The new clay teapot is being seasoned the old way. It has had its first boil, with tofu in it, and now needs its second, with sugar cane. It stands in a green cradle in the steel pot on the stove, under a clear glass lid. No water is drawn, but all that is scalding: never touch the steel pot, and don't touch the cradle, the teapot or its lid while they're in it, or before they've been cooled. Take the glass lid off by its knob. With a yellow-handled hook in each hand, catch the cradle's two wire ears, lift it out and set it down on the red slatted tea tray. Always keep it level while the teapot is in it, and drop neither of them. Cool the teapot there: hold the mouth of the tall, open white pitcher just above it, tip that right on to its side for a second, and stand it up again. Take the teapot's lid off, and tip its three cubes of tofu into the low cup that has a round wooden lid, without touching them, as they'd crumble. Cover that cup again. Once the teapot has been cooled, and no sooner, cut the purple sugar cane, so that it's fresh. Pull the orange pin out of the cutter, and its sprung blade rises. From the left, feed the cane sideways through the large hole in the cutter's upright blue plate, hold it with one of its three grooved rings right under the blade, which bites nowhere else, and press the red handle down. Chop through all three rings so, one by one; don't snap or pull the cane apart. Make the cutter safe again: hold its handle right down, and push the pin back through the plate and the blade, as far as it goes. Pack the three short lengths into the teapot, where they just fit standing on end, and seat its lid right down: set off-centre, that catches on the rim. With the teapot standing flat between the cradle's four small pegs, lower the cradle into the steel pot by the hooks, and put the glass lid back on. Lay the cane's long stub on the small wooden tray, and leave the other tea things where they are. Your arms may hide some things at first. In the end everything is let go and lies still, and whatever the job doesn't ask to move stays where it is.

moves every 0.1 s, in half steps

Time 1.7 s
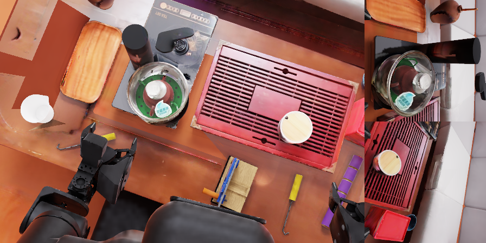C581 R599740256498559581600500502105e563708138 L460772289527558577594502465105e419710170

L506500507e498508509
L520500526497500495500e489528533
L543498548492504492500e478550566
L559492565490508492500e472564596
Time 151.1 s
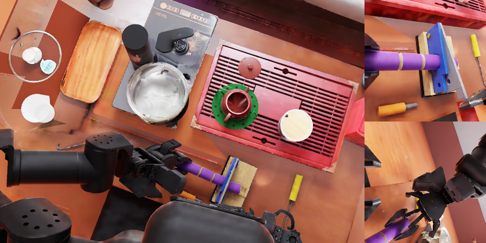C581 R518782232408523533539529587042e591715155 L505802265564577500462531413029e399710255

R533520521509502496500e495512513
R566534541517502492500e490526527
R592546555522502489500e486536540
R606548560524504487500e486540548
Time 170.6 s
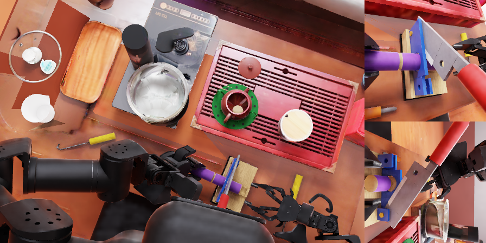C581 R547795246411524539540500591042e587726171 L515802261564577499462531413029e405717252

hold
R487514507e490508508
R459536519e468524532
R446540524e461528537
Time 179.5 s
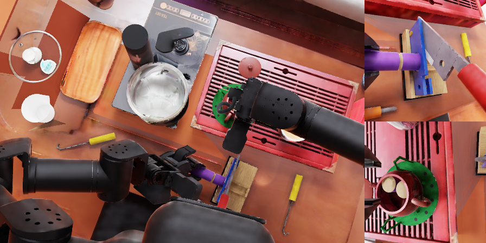C581 R547780308510597523407501537042e604690250 L515802261564577499462531413029e405717252

hold
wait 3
R493502489495502507500e507504492
R479510460485510524500e519518473
R465516424471522545500e535536445
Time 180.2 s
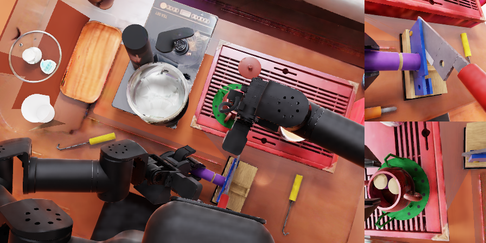C581 R543780303498599515410492542042e606692246 L515802261564577499462531413029e405717252

R457508401464532561500e546544420
R460488404463540566500e550542403
R473468418467540565500e547534399
R486456439474538557500e542520405
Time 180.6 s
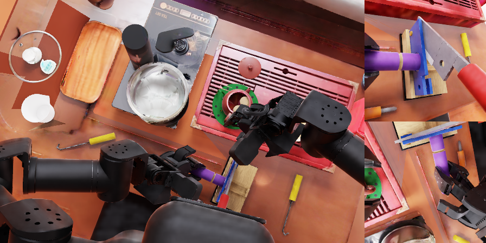C581 R536776286455589498434469568042e615699230 L515802261564577499462531413029e405717252

R501460459481532543500e534510421
R503474477489520525500e519504449
R504490489496508509500e507502478
R499498496
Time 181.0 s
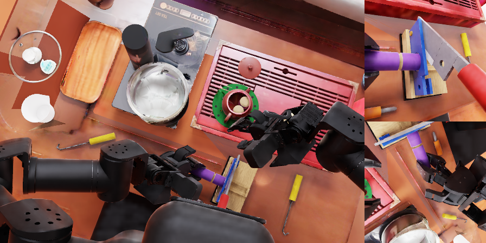C581 R536771282442581498448464578042e619700220 L515802261564577499462531413029e405717252

hold
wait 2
R493500489497502505500e503502493
R481500461489508517500e505506476
R465498424476514532500e508508455
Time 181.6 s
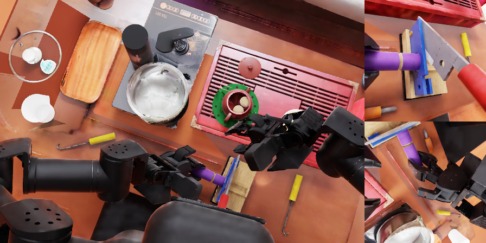C581 R534770280437577498453463580042e619700219 L515802261564577499462531413029e405717252

R454494394464522543500e512510436
R450484384458532548500e513506421
R456470385450540552500e515498411
R466462395446546551500e514488409
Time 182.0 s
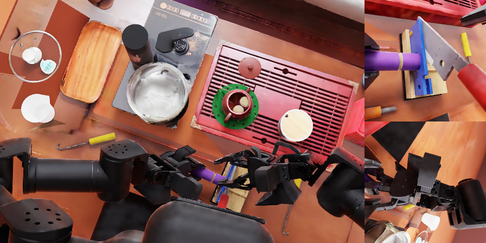C581 R524764257411545499490481598042e623701202 L515802261564577499462531413029e405717252

R483464414445552545500e513478413
R497470431445554539500e514470423
R511480446447550530500e512466436
R515490458453542521500e509468449
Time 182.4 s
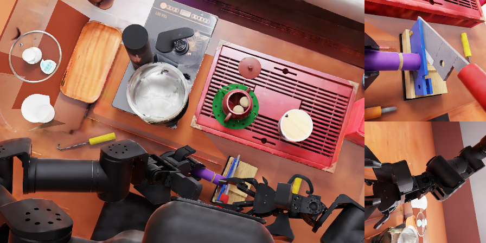C581 R524758246406524523528520594042e625695188 L515802261564577499462531413029e405717252

R516498470464532514500e506474464
R510502479477520509500e503484479
R504502489490508502500e502492491
R501500496
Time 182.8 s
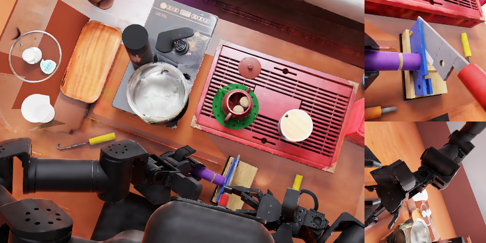C581 R525757243408523531538534586042e626692184 L515802261564577499462531413029e405717252

hold
hold
hold
L521500491e515508505
L554500476e541524511
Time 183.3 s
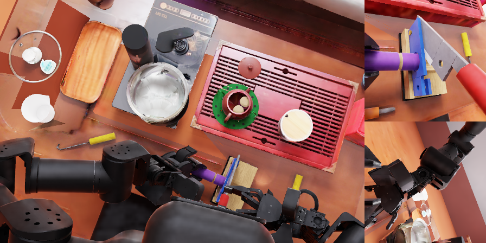C581 R526757243408523532538534586042e626692184 L517802260563577500462531413029e406718253

L565496469e550526513
L533498482e526512508
L505500497
hold
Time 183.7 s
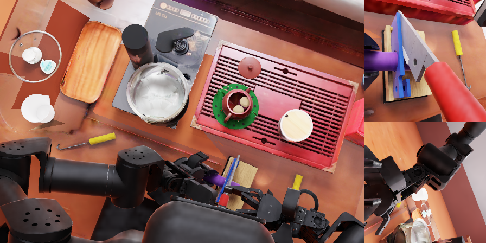C581 R526757243408523531538534586042e626692184 L524802256564577499462531413029e412721254

hold
hold
L502500500
L504500499
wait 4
R499516496e493512497
R493554485504502499500e477540491
